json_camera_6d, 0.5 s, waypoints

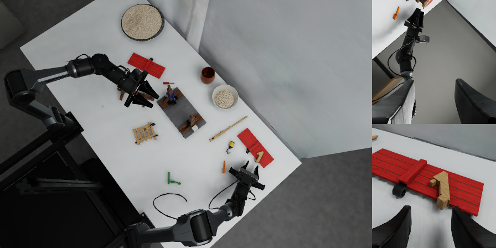R 298 192 1086, 47 -65 59, 87 46 -19, 40. L -127 -91 897, 83 53 17, 54 -67 -52, 39. Camera 1132, 0 -26 -97
{"right": {"position": [0.298, 0.192, 1.086], "rotation": [0.151, -0.604, -0.782, 0.869, 0.458, -0.186], "gripper": 0.040}, "left": {"position": [-0.127, -0.091, 0.897], "rotation": [0.161, -0.524, 0.836, 0.535, -0.665, -0.520], "gripper": 0.039}}

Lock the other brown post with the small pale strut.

{"right": {"position": [0.313, 0.190, 1.084], "rotation": [0.186, -0.574, -0.798, 0.852, 0.499, -0.161], "gripper": 0.040}, "left": {"position": [-0.129, -0.091, 0.889], "rotation": [0.167, -0.517, 0.840, 0.524, -0.675, -0.520], "gripper": 0.039}}
